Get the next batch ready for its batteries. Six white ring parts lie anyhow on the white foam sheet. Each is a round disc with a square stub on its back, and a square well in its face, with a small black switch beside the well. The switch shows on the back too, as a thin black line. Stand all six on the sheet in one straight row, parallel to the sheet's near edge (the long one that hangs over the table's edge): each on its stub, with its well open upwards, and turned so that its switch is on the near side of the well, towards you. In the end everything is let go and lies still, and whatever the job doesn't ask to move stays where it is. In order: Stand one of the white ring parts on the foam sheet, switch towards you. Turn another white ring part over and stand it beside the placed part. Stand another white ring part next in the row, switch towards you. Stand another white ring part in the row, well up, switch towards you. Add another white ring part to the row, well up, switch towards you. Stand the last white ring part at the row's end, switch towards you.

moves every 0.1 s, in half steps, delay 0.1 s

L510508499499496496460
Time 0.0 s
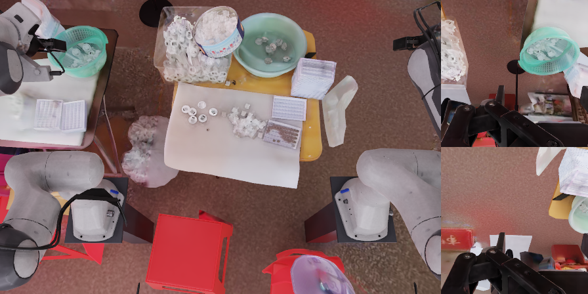C569 R635708405498587548400499498087e622664255 L373706405502587550400502500088e384665254

L520516499495492493460
L543532496492484485462
L565544495487478480472
L567544497486480482482
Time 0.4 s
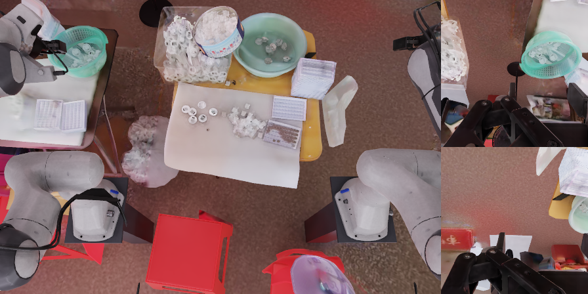C569 R635708405498587548400499498087e622664255 L375709405503588548400506496059e385665255

L573548496486480482493
L579552497487478480500
L585556497487478480500
L589558498487478480500
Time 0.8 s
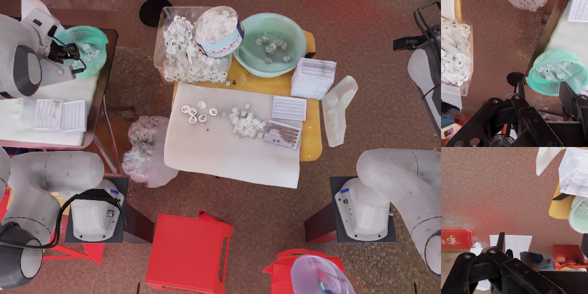C569 R635708405498587548400499498087e622664255 L386717403507591541403515483046e386663256

L591558500487476480500
L591558502487476480500
L591558502486476482500
L591560502486476482500
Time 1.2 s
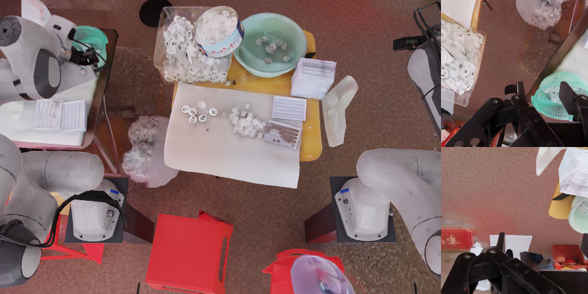C569 R635708405498587548400499498087e622664255 L398726401511593535407522471046e386661259

L591560502486476482500
L591560502486476482500
L591560502484476482500
L591560502484476482500
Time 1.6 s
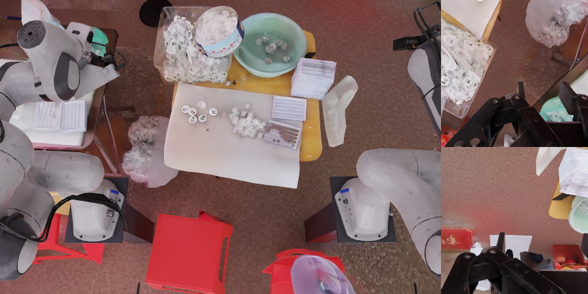C569 R635708405498587548400499498087e622664255 L408734401514594530412526460046e385657263

L591560502484476484500
L593562502484476484500
L593562502484476486500
L593562500484474486500e518454579
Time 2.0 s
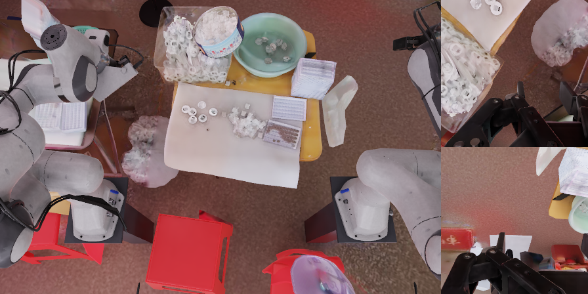C569 R635708405498587548400499498087e622664255 L421744399519595524421529446046e386650272

L593560500482474485500e521454586
L594558503482474485500
L596556505482476485500
L600558505482476485500
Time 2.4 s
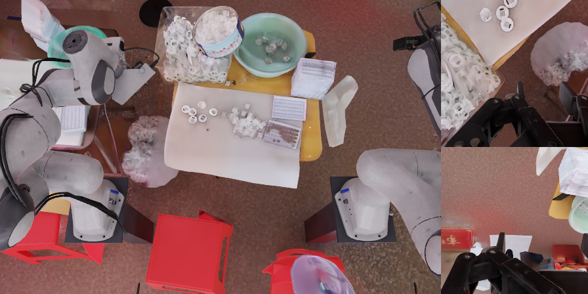C569 R635708405498587548400499498087e622664255 L432753398522596518430528434046e388645282

L600558505482476485500
L600560503482476485500
L600562503480476487500
L600562503480474487500
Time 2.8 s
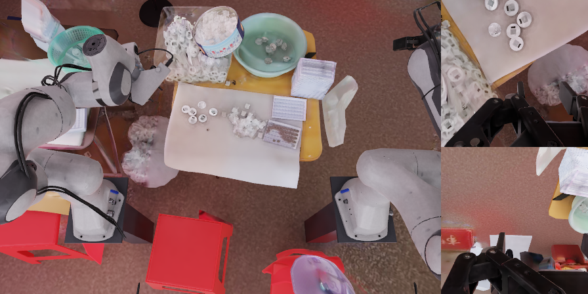C569 R635708405498587548400499498087e622664255 L443760397526596513439526425046e390641293

L602562504480474487500
L604562504480474487500
L602562504480476487500
L602562504480474487500
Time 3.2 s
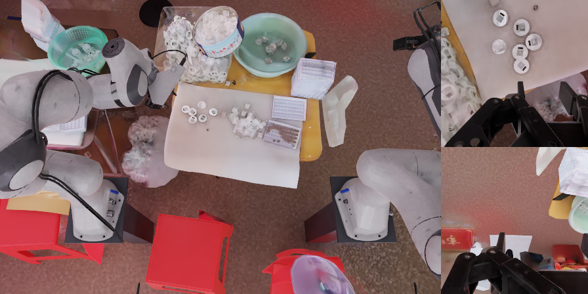C569 R635708405498587548400499498087e622664255 L454769396529595506450521416046e394638309

L603562502480474487500
L601562501479474489500
L593560502479474489500
L582554505479476489500
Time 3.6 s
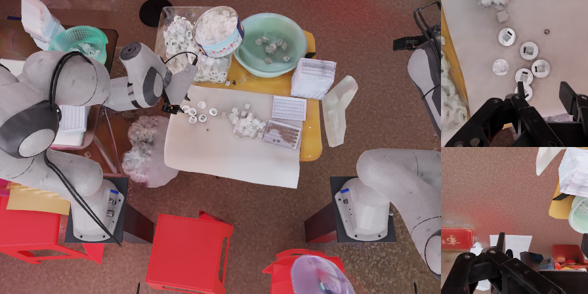C569 R635708405498587548400499498087e622664255 L466778395533594500461514409046e398639324

L570548505481478489500
L558538506485482492500
L546532506489484492500
L538526505493486495500
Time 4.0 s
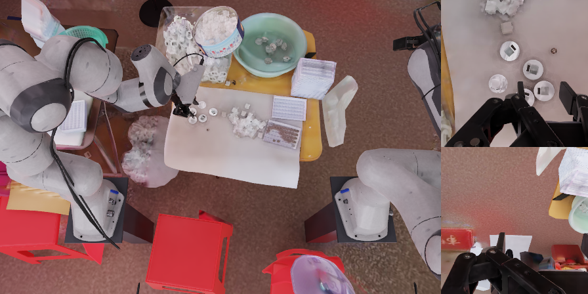C569 R635708405498587548400499498087e622664255 L473785395537593494470505405046e401642337

L532522504495488495500
L530520504495488495500
L528516504497490496500
L526516505498494498500
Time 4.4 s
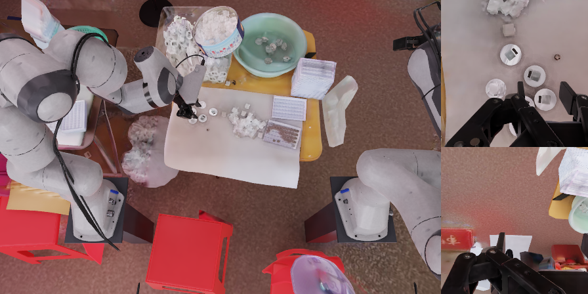C569 R635708405498587548400499498087e622664255 L475789394538592492475502403046e403644342

L524516505
L522514505
L520508505
L517504506
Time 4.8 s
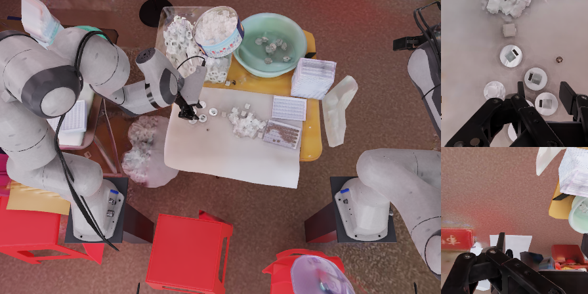C569 R635708405498587548400499498087e622664255 L476791394539592491476500403046e403645345

L517500506
L515498506
L515498506
L515498506
L515498506
L516498504
L516500504
L514500504
L514500504
L514498504
L513498506
L513498506
L513498506
L513498506
L513498506
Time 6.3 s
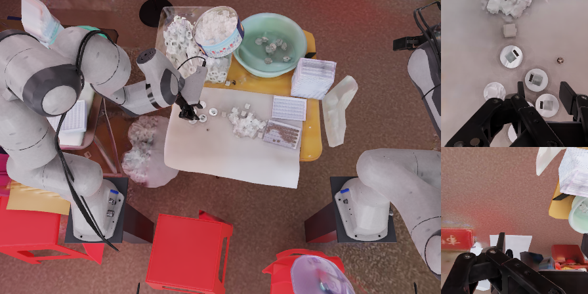C569 R635708405498587548400499498087e622664255 L477791395539592491476500403046e404645346

L514500504
L510500501
L506500499
L504500501
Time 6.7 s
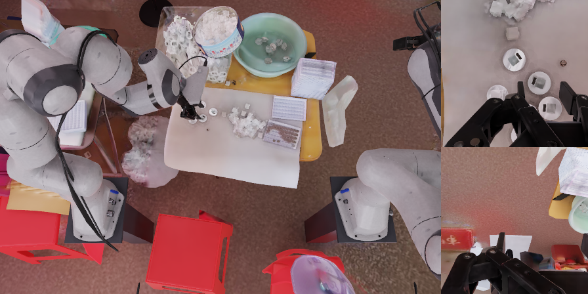C569 R635708405498587548400499498087e622664255 L478791395539592492476501403046e404646346

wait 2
L502504498503498510500
L503510496503498523500
L501524492506500533500
L499534494505500537500
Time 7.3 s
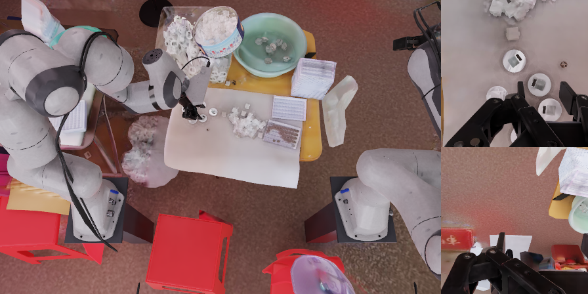C569 R635708405498587548400499498087e622664255 L479792395534594493477501403046e406646346

L498532498504498527500
L496532501502498516500
L491530505501498508500
L489528509
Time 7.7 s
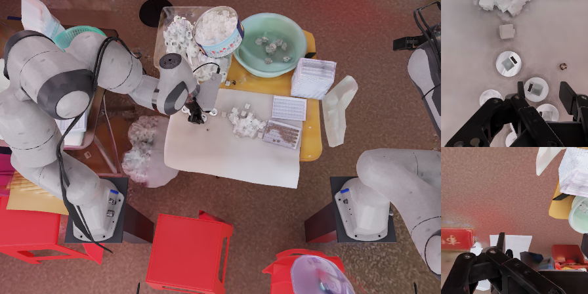C569 R635708405498587548400499498087e622664255 L480796393522597495477500403046e410648346

L489526509
L491522509
L493520507
L495520507
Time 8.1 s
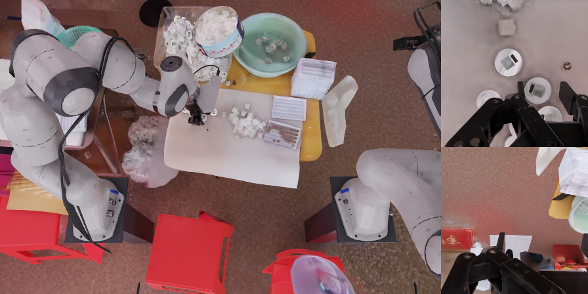C569 R635708405498587548400499498087e622664255 L480799393521598495478500403046e412649348

L495520507
L493514507
L493510507
L491506507
